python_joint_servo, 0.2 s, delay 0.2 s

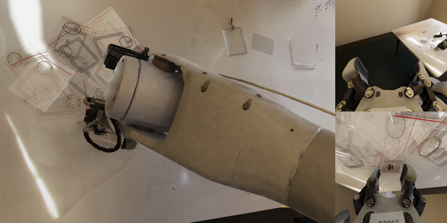R joints 37 -75 -63 -100 93 40 27, 399 -151 12, -1 0 -100, -25 -97 0, 57. L joints 100 -57 -151 -122 0 -31 -81, 355 434 306, 88 -40 -26, -41 -91 1, 126. Camera 298 2 708, 18 -35 -92, -6 -94 35
right.servo_j([0.642, -1.313, -1.097, -1.741, 1.616, 0.692, 0.478])
right.gripper.move(0.057)
left.servo_j([1.751, -0.988, -2.639, -2.126, 0.000, -0.535, -1.406])
left.gripper.move(0.126)

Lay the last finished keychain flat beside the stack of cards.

right.servo_j([0.774, -1.252, -1.143, -1.798, 1.544, 0.683, 0.585])
right.gripper.move(0.042)
